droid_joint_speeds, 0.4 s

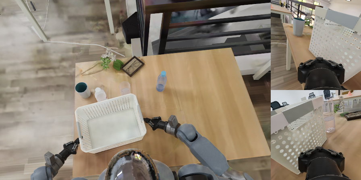R joints -76 40 13 118 43 -24 -19, 374 -78 58, 48 73 -49, 71 -65 -27, 0. L joints 106 -65 -63 -111 -29 17 54, 307 300 52, 70 -57 -44, -51 -82 25, 0. Camera 37 -15 1250, 41 -3 -91, -11 -99 -2

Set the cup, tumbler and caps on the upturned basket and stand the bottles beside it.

[0.07, 0.08, -0.10, 0.01, -0.05, -0.05, 0.06, 1.00, -0.04, -0.01, 0.08, -0.03, 0.03, 0.02, -0.05, 1.00]
